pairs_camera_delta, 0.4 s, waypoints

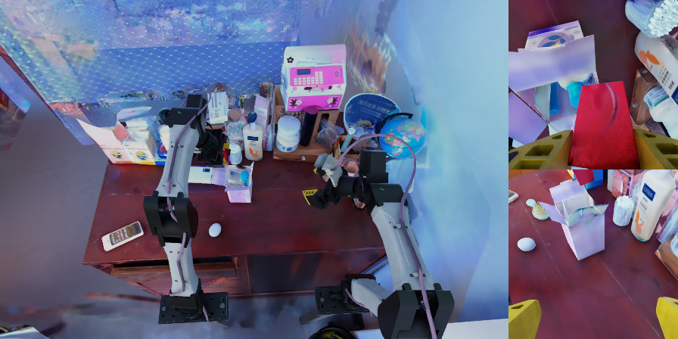R 169 37 834, -74 -8 66, 49 -74 45, 80. L -95 -44 919, 42 33 85, 15 -94 30, 40. Camera 974, -1 -51 -86

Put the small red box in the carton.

R: position x=+0 y=+0 z=+0 grip=+1 | L: position x=+16 y=+9 z=-4 rotation rx=-6.2 ry=+3.2 rz=-3.2 grip=-40
